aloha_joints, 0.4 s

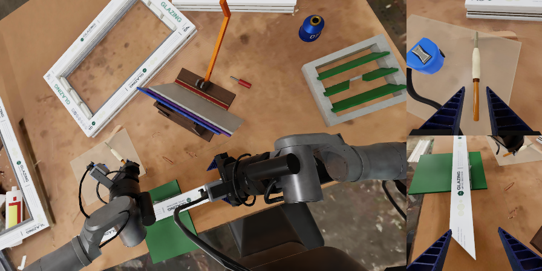R joints -25 -42 47 -134 -52 61 -107, 215 55 80, 6 76 -65, 100 -7 1, 78. L joints -61 75 -98 -122 7 71 -35, 394 353 17, 65 31 -69, 42 -91 -1, 37. Camera 258 -78 692, 16 17 -97, -39 -89 -22
[-1.058, 1.309, -1.704, -2.123, 0.131, 1.243, -0.618, 0.36, -0.440, -0.737, 0.817, -2.343, -0.913, 1.068, -1.873, 0.75]

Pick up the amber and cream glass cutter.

[-1.057, 1.307, -1.704, -2.120, 0.130, 1.241, -0.620, 0.00, -0.487, -0.574, 0.897, -2.282, -0.795, 1.173, -1.823, 0.76]
